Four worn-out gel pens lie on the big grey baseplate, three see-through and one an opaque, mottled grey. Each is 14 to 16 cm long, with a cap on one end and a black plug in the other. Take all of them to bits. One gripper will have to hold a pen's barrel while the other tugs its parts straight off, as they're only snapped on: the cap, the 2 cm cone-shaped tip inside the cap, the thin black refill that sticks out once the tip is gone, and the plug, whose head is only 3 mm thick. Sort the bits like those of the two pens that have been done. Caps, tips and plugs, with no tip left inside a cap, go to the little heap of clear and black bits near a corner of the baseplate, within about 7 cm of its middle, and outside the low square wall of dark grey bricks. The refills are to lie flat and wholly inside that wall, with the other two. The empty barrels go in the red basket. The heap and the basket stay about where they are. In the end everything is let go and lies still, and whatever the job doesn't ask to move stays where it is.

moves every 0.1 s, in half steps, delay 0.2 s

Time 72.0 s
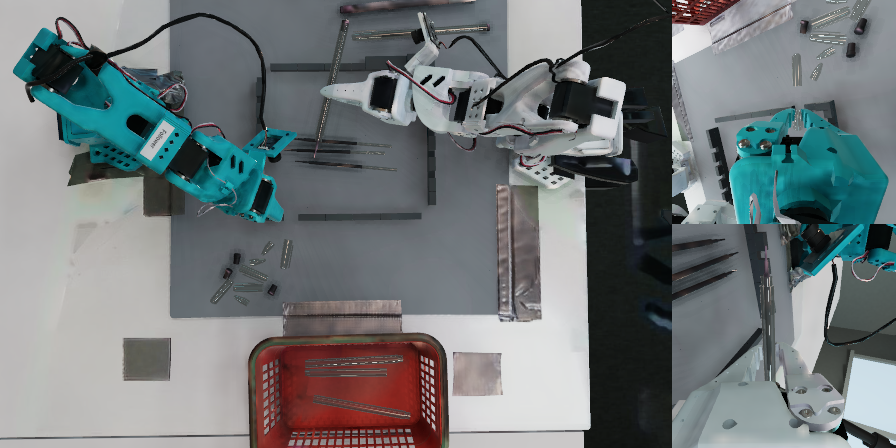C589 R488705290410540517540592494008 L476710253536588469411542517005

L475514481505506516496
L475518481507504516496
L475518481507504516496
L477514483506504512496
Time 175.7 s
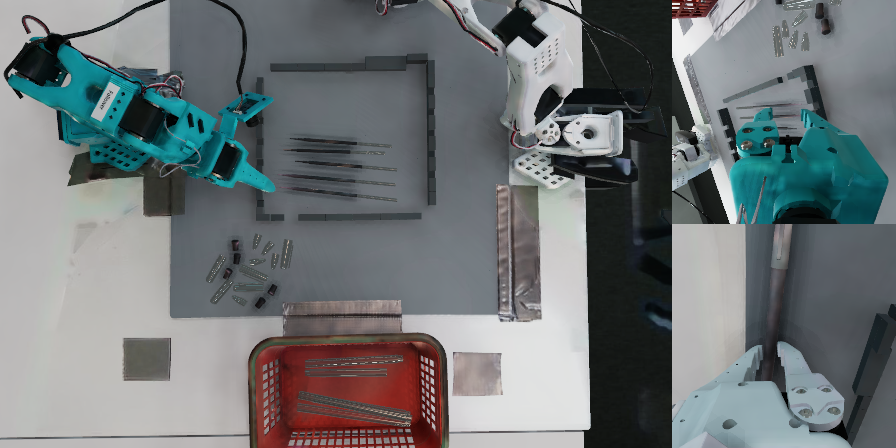C589 R509720319498600506486494599009 L473708264555578470426562525025

hold
R498478494500508500492
R494454490500514500492
R484454487504524504492
R472460491512534512492
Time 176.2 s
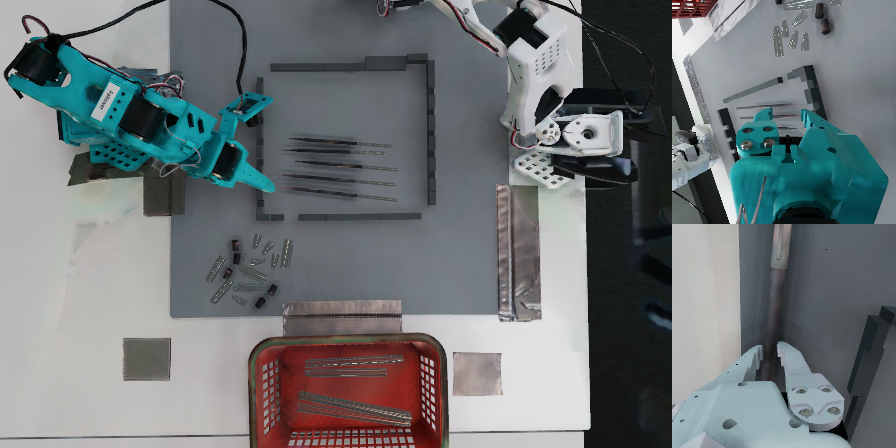C589 R511718316503600501490500600009 L473708264555578470426562525025

R472466487512536512492
R474470485510534512492
R477474481506536510492
R477474479506536510492
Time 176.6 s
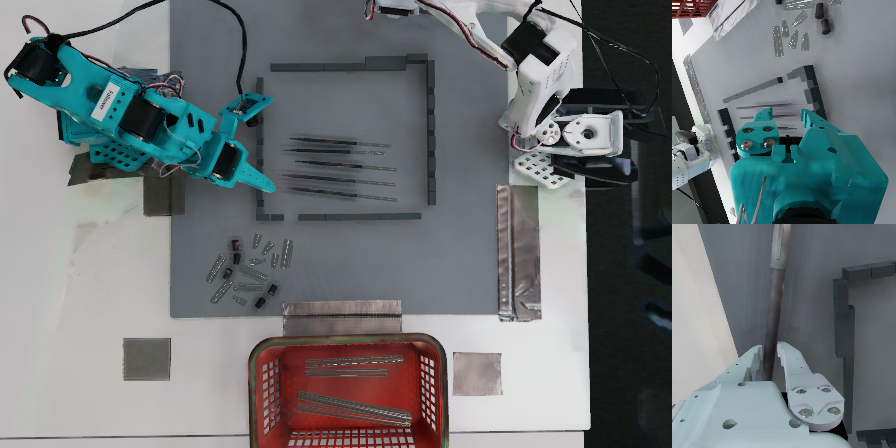C589 R507712313498600505517495598009 L473708264555578470426562525025

R479476481506534512492
R479478481506534514492
R479480481507534518492
R477480483507532522492
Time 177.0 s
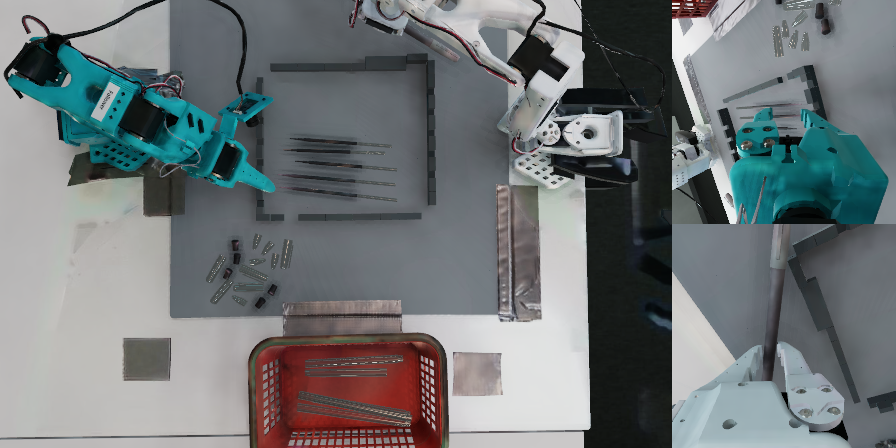C589 R504709308495600506544496590009 L473708264555578470426562525025

R476480485507530524492
R478482485507530526492
R478484487507530528492
R478486487505528530492
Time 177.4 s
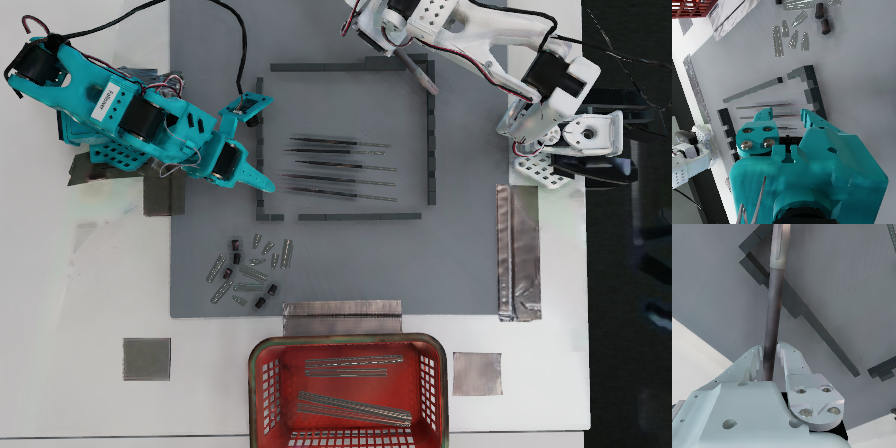C589 R501708304485598511565501576009 L473708264555578470426562525025

R480486487505526532492
R480484487503526534492
R480484487501524534492
R480486487499522534492
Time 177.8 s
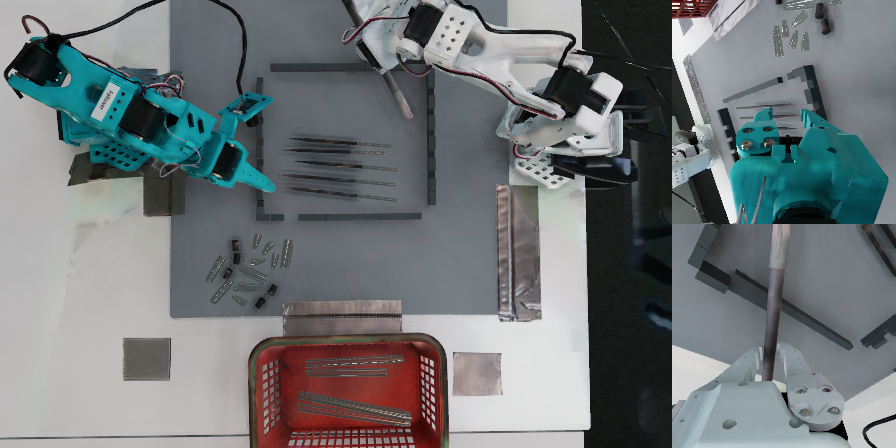C589 R498707301470594516578515561009 L473708264555578470426562525025

R480488487499522536492
R480488487497520538492
R482486489495520538492
R482486489493518538492
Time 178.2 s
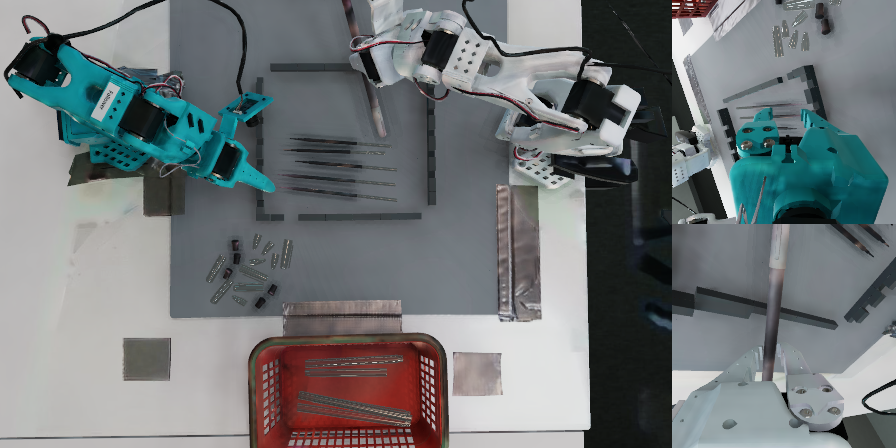C589 R495707299453586520582534546009 L473708264555578470426562525025

R482488487493516538492
R482488487491516538492
R482486487489516538492 L516500497498498496500
R482486487487514540492 L530500493496496492500
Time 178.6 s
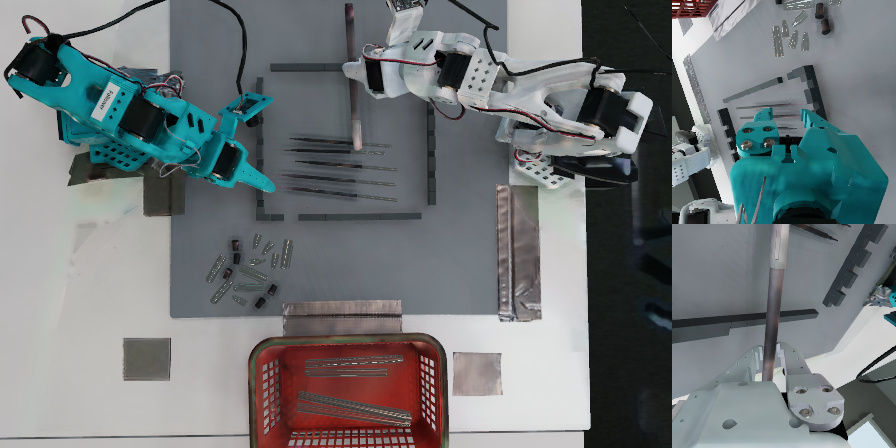C589 R493707296437575522577555532009 L473708264555578470426562525025

R484486487485512537492 L532504495496494492500
R484488487483512535492 L532502495496494492500
R484488489485508534492 L530502495498496494500
R488492490487506526492 L524504497498496496500
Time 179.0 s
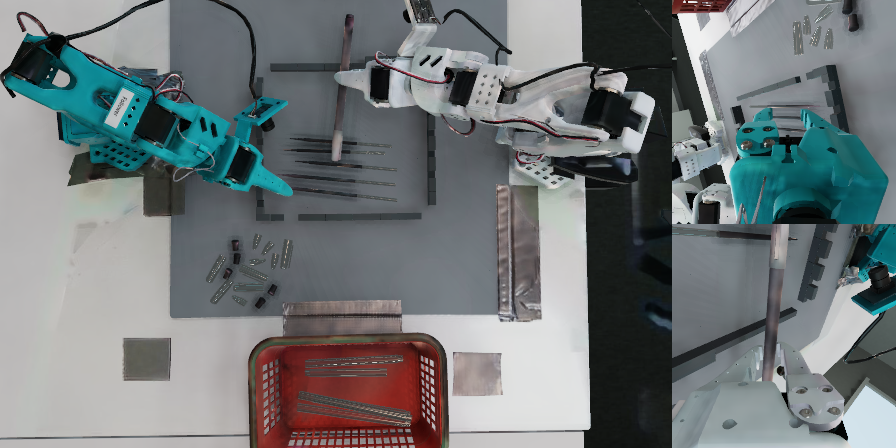C589 R490706294422559522562576517009 L479708263562572469430569520025

R490494492487504520492 L522500497498496496500
R490494494492502514492 L514500498
R492494494494502512492 L512498502498496496500
R490492494491502516492 L514498506498494496500
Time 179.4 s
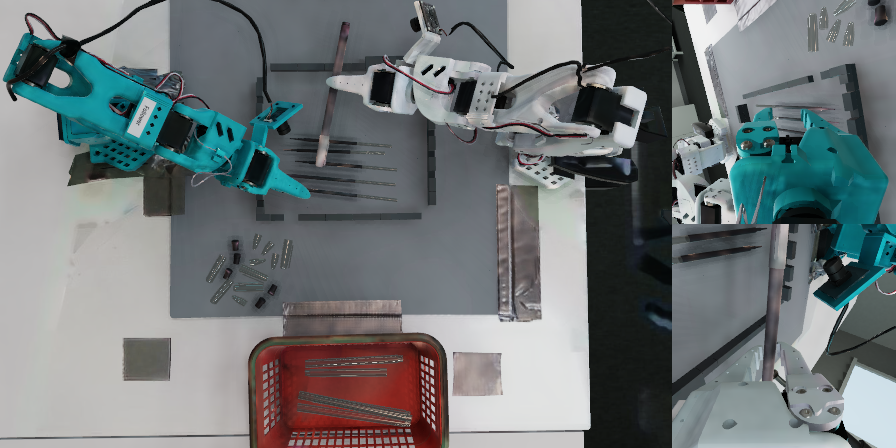C589 R489706293416550520553585508009 L483709262564571470431570518025

R490494494489502518492 L516500507498494496500
R490496494489502518492 L516498507498494496500
R492496494492502512492 L512498506498494498500
R494496496496500506492 L508498502
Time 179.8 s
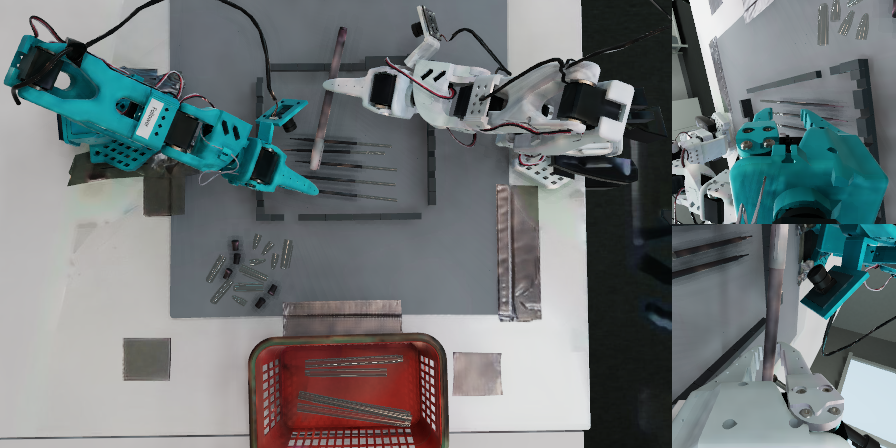C589 R488705292412542519543590501009 L485709264567569472432572515025

R494492498 L504498500
R496494498 L504498500
R494492498 L504496500
R494492500 L504498498
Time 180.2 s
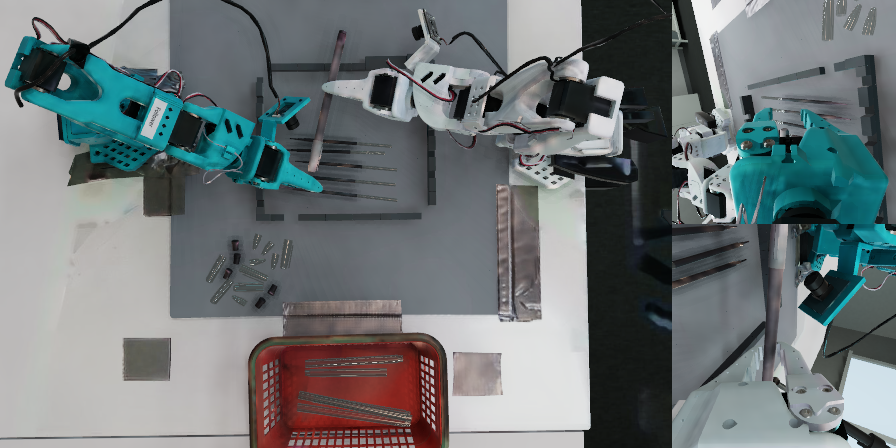C589 R488706291411542519543590500009 L486709264567569473432572514025

R494494500
R496494500
R496496500
R496496500
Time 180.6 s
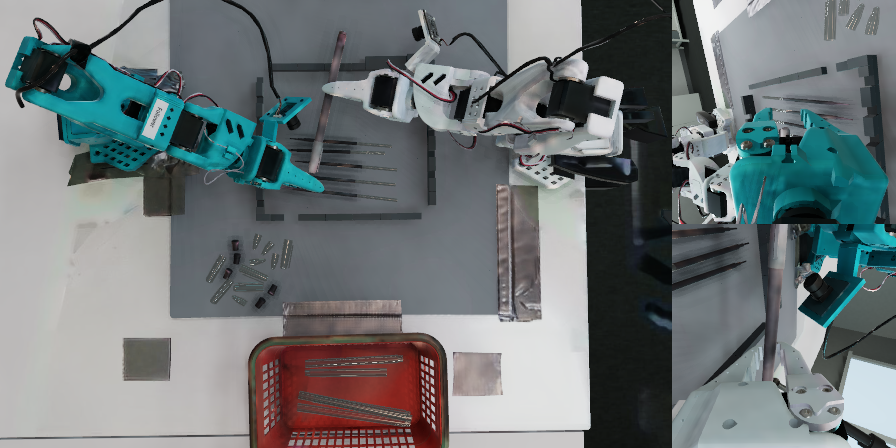C589 R488706291411542518543590499009 L486708264568568473432572514025

R498496500
hold
L504498512502494498500
L507498522502490498500
L507498524502490498500
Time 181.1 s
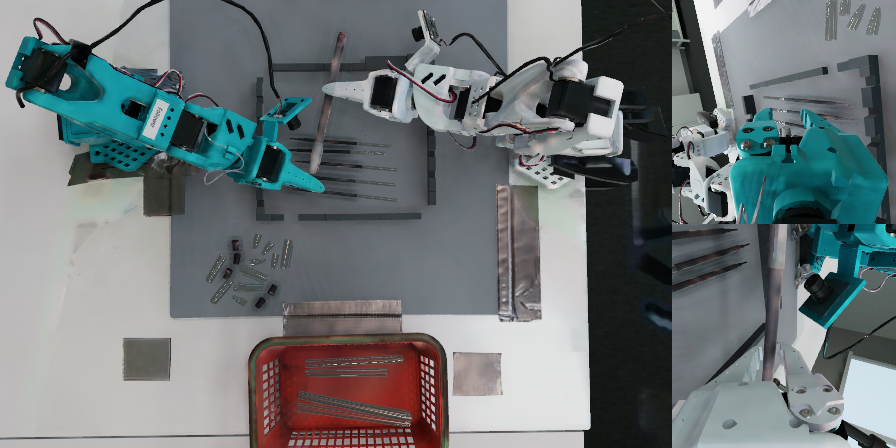C589 R488706291411542518543590499009 L487708265568568473432573513025

L504500514
L502500512504496500500
L502500514
L503500516504496498500
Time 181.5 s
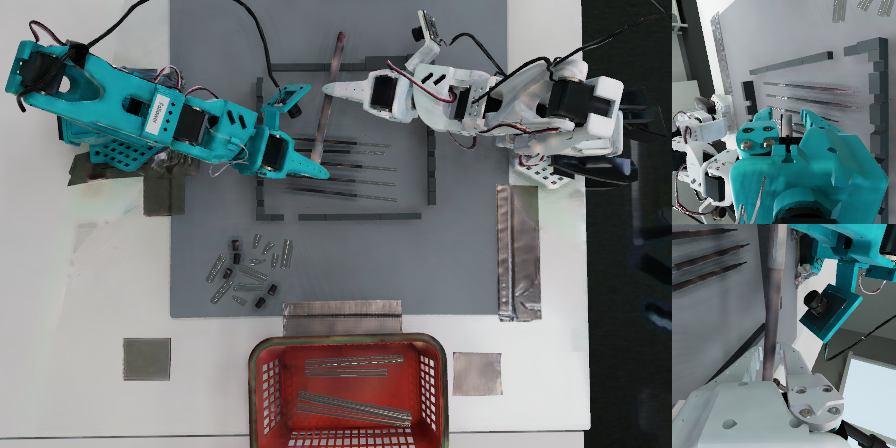C589 R488706291411542518543590499009 L488708268570568478432573510025

L504496508502498500494
L504496502502500500494
L506494500502500500491
L504494500500500502494
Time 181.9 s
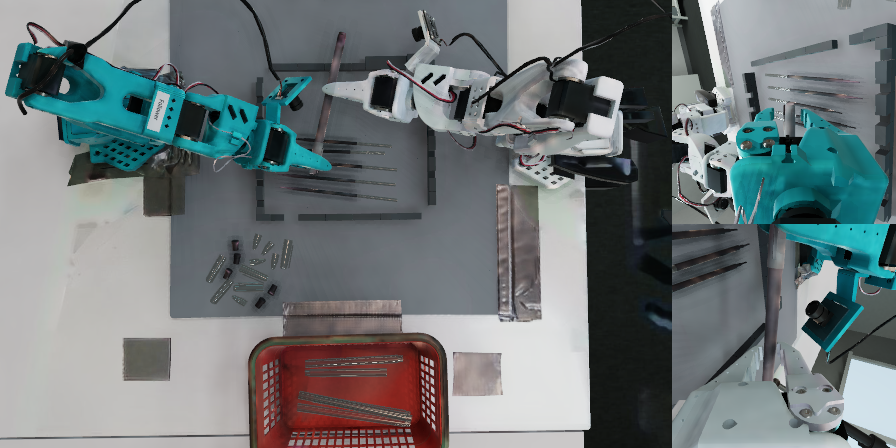C589 R488706291411542518543590499009 L489707270571567480433574510021

L502496500500500502482
L502498502500500500485
L500498502500500500492
L500498500500500500492
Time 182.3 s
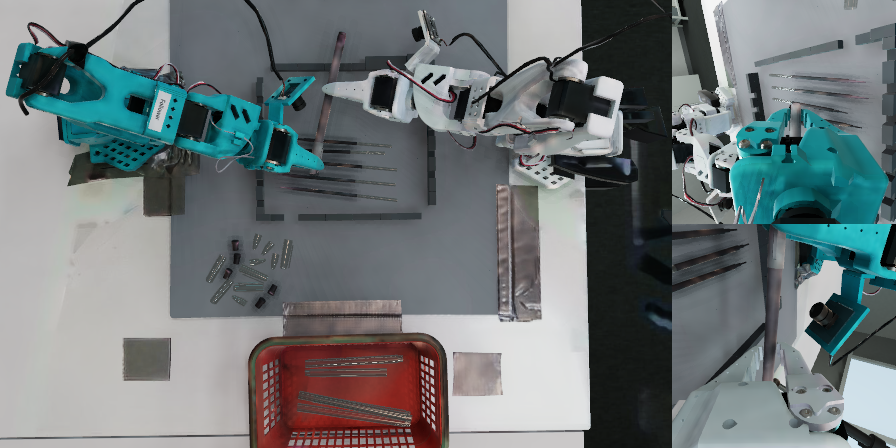C589 R488706291411542518543591499009 L489707270571568481433573510009

L502500502500500500492
L500498502
L500498500
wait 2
L498500488498504500493
L495500476494506502493
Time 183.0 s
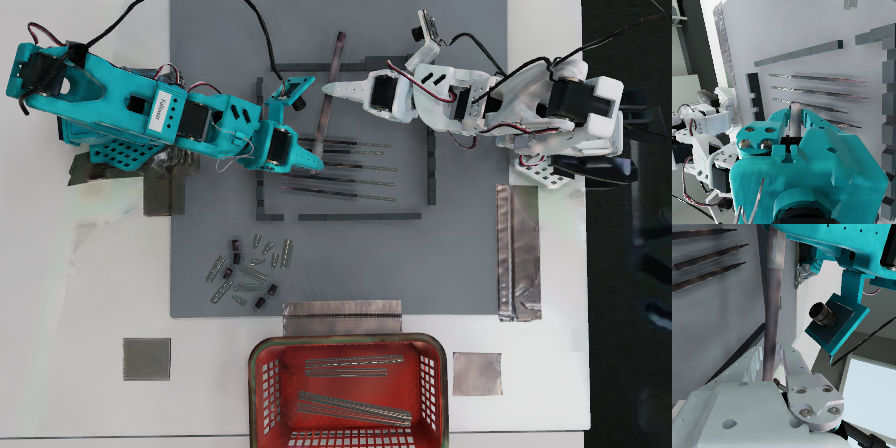C589 R488706291411542518542591499009 L489707270571568481432573510009

L493498466492510502493
L493498458490514502493
R500500504 L490500454490514504493
R502500508 L488500448490518504493
R502500510 L482502431496528510493
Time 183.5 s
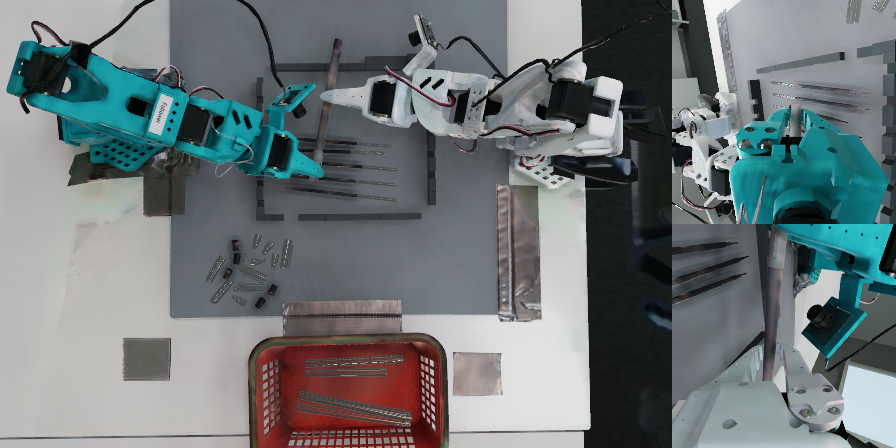C589 R488706288410541514542591501009 L489706267570568477431572506009

R502500512 L475506417501538518493
R498500492 L478510439507526526493
R498500492 L474516445511524530493
R498500496 L476514447515522533493
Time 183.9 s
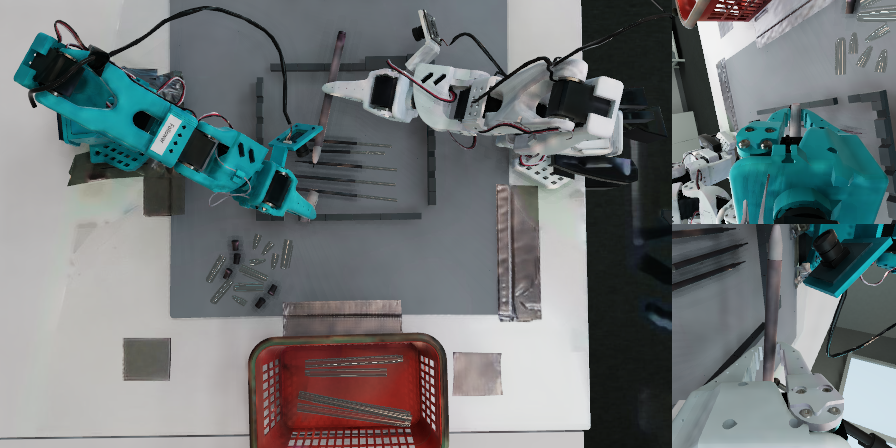C589 R488706291411542518542591499009 L486706253557574464427565520009

L476514449517520533493
L476514447517520531493
L474518451519518529493
L481512467511512518493
